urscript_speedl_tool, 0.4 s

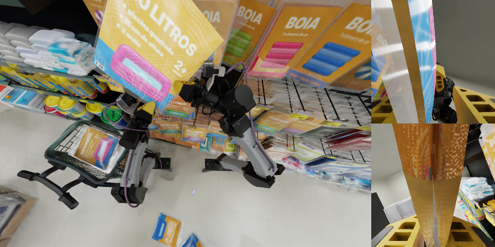R -27 268 266, -90 -35 26, 10 40 91, 15. L -111 324 240, 63 -75 21, -8 -34 -94, 41. Camera 1731, -1 90 43, 100 1 0

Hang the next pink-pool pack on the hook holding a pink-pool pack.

speedl(in_tool([0.050, 0.001, -0.016, 0.00, 0.00, 0.00]), a=5) # right
rq_move(255) # right
speedl(in_tool([0.015, -0.035, -0.136, 0.18, 0.42, 0.26]), a=5) # left
rq_move(82) # left
